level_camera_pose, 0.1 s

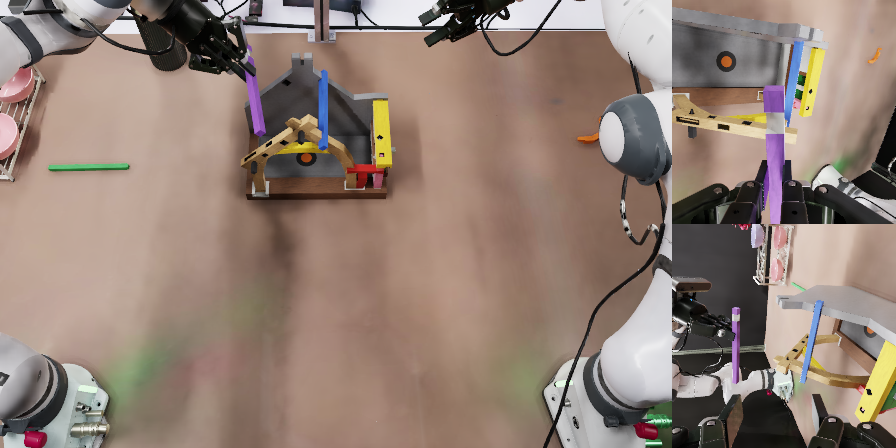R 186 781 814, -86 35 -36, 32 93 15, 61. L -155 774 700, 65 74 -16, 76 -63 17, 14. Camera 1147, 1 89 45, 100 -1 0
R546695453414535464532593515061 L461694425565574484576437517014

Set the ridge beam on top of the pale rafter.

R546695453414535464532594515060 L471692432567571478573432508000
